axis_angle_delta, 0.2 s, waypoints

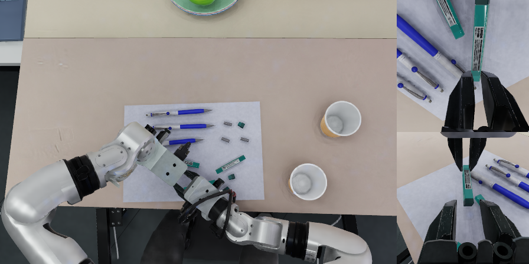R 217 58 41, 56 76 -32, 80 -60 -2, 23. L 262 119 40, 0 2 -100, -81 59 1, 9. Camera 164 -25 864, 18 5 -98, 3 -100 -5

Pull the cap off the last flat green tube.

right position: 0.1 0.1 -0.2; rotation: 0.03 -0.94 0.34 0.2; gripper: 2.4
left position: 0.0 0.0 0.0; gripper: 0.0
